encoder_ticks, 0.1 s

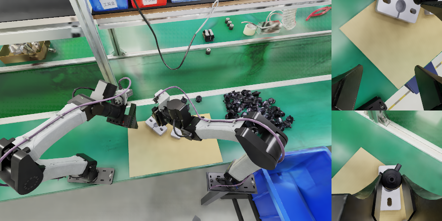R joints 53 89 41 26 4 3, 268 35 127, 61 70 -36, 75 -66 -2, 32. L joints -25 65 50 -44 17 -11, 202 152 140, 32 -48 -82, -39 -85 35, 86. Camera -182 -41 840, 55 4 -83, 5 -100 -1
2656,3057,2517,2346,2094,2081,32,1760,2785,2616,1545,2242,1924,86

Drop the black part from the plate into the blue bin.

2595,2978,2464,2254,2067,2091,12,1760,2785,2616,1545,2242,1924,87
